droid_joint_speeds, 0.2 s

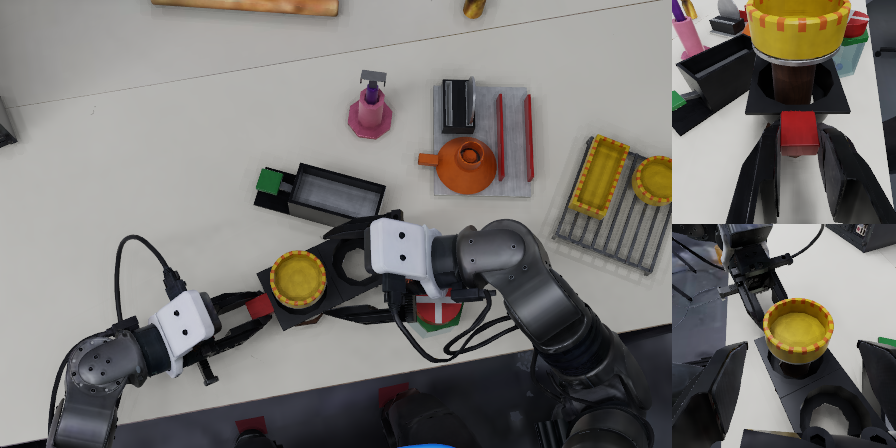R joints -32 -29 10 -33 17 60 60, 252 2 142, 17 89 -42, 98 -19 0, 68. L joints -12 56 -20 -4 -37 -1 -54, 246 88 73, 24 -91 -34, -97 -25 -1, 22. Camera 77 36 958, 26 -5 -96, -20 -98 0

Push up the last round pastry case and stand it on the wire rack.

[-0.05, 0.21, 0.29, 0.11, -0.12, -0.06, -0.22, 0.16, 0.00, 0.00, 0.00, 0.00, 0.00, 0.00, 0.00, 0.91]
